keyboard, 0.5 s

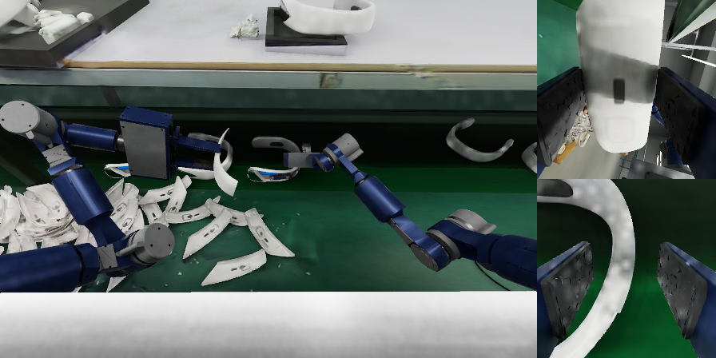R 124 637 608, -5 70 71, 100 3 3, 44. L -126 380 367, 96 28 4, 27 -96 9, 48. Base. Head 0 52. Camera 676, 0 78 62, 100 0 0

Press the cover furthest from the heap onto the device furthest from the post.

R> a3 f24 w26 x44 L> x45
